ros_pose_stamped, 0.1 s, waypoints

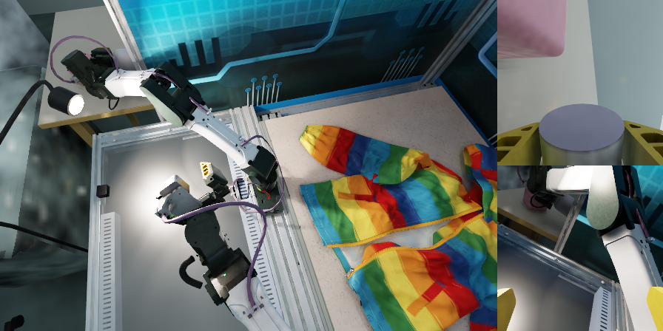R -204 269 212, -18 98 -10, 88 21 42, 92. L -418 825 111, 6 95 -30, 13 29 95, 52. Camera -129 -4 749, 11 45 -89, 97 -24 0
right_pose: {position: {x: -0.2035, y: 0.2688, z: 0.2116}, orientation: {x: -0.340, y: -0.659, z: -0.530, w: 0.412}}
right_gripper: {position: 0.0924}
left_pose: {position: {x: -0.4180, y: 0.8248, z: 0.1111}, orientation: {x: -0.068, y: -0.802, z: -0.593, w: 0.015}}
left_gripper: {position: 0.0520}

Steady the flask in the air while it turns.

right_pose: {position: {x: -0.2035, y: 0.2688, z: 0.2115}, orientation: {x: -0.339, y: -0.660, z: -0.528, w: 0.413}}
right_gripper: {position: 0.0930}
left_pose: {position: {x: -0.4172, y: 0.8251, z: 0.1071}, orientation: {x: -0.067, y: -0.803, z: -0.592, w: 0.007}}
left_gripper: {position: 0.0313}
